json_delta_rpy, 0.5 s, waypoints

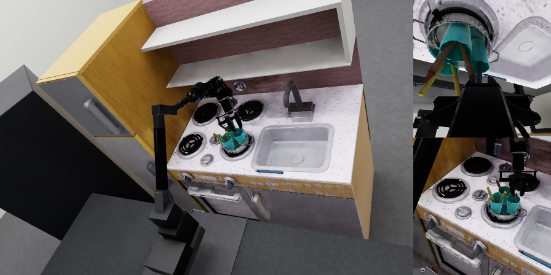R 371 -34 96, -51 -32 -80, 49 -87 3, 16. Camera -199 -510 749, 52 57 -64, 36 -82 -44

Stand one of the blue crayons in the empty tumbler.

{"arm": {"position": {"x": 0.8, "y": 3.1, "z": -1.4}, "rotation": {"roll": 0.1, "pitch": -0.1, "yaw": 0.9}}}
